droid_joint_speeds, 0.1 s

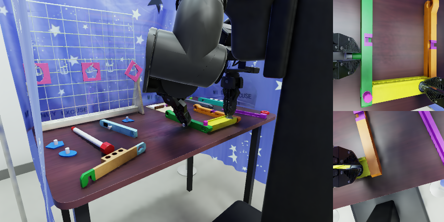R joints 102 -148 -60 -133 59 -49 64, 118 -100 49, 0 0 -100, -96 29 0, 8. L joints 23 31 -24 -133 -45 33 -75, 203 80 26, -1 -50 -87, -100 1 0, 15. Camera -332 594 281, 76 -59 -27, -61 -79 -1

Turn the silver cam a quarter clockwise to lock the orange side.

[0.18, 0.26, -0.03, -0.08, -0.23, 0.58, 0.36, 1.00, 0.00, 0.00, 0.00, 0.00, 0.00, 0.00, 0.00, 1.00]
